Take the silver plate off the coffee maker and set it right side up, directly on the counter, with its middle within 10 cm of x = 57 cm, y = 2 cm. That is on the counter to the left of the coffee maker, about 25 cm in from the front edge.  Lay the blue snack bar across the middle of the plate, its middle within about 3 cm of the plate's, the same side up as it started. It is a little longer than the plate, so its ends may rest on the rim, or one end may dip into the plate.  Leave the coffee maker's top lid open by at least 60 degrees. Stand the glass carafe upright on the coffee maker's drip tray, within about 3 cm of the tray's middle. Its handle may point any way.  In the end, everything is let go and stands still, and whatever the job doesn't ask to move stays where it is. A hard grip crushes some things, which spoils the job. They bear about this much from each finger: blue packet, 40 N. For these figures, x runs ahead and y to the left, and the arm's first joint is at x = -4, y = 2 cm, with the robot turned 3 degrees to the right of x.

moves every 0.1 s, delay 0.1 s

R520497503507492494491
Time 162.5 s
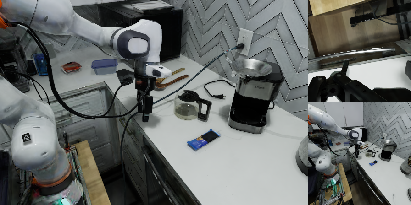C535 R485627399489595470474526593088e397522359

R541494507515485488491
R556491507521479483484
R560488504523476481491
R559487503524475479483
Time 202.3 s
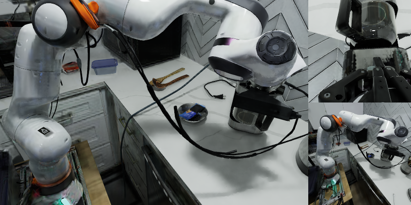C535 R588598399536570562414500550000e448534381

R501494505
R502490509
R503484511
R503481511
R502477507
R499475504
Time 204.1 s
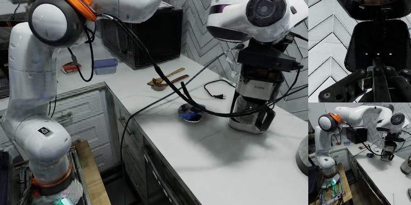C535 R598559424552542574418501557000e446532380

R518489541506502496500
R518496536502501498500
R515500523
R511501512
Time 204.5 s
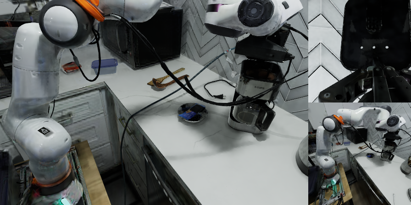C535 R601554437555534576419499559000e447534384

R508502504
R506501500
R504501500
R503501501
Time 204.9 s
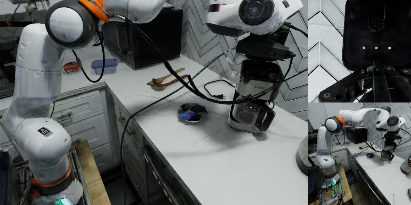C535 R603554438556534576419501559000e449536386

R502502502
R501503503
R500502502
hold
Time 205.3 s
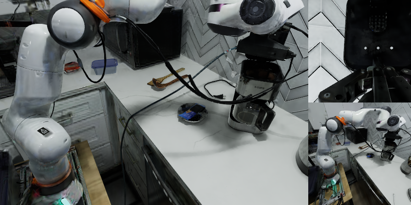C535 R604554439556534576420500559000e450536386

hold
hold
hold
hold
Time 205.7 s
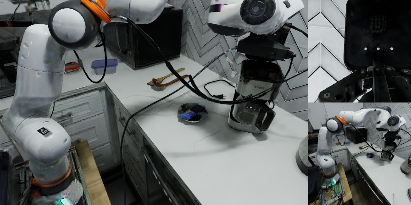C535 R604555439556534576419500559000e450537386

hold
hold
R493501485500500500516
R487502470500500500516
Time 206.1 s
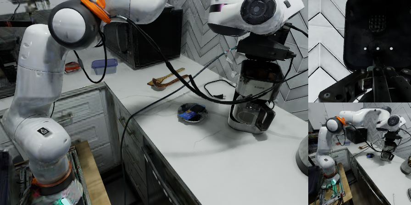C535 R604555439555534576419499559001e450536386

R480503457500500500540
R473503449500499499540
R469502454500498499540
R469503460500497499540
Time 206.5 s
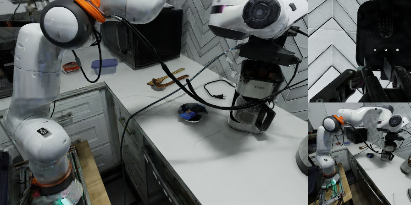C535 R603555427557535574421499561032e448534382

R472504473500497499540
R477505482500497500540
R482506491499498500534
R486506496499498499526
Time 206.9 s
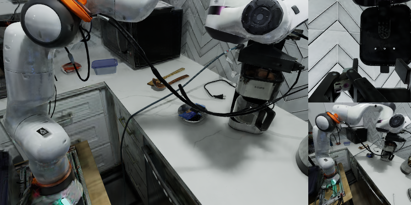C535 R598554419556534575420499560067e444530376

R488506498499498499517
R489505499499498499508
R490504500
R490504500
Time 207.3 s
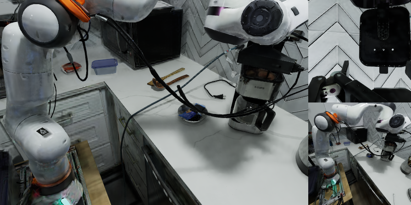C535 R598555418556534575420499560088e443530376

R491503499
R493501499
R496500498
R499500498
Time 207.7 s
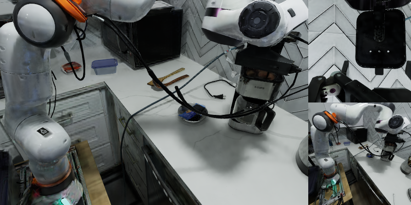C535 R595555418555534576419499558088e441529374

hold
R503501499
R503501500
R503500500
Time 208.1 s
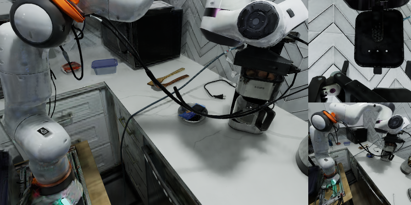C535 R594555418555534577419499558088e441528374

R503500500
R503500500
R503500500
R503500500
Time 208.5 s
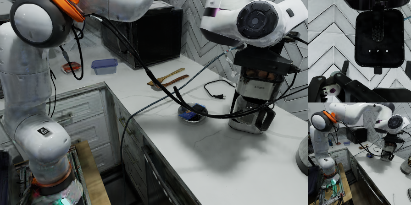C535 R594555418555534576419500559088e441528374

R502500500
R502500500
R502500500
R502500500
R502500500
R502500500
R502500500
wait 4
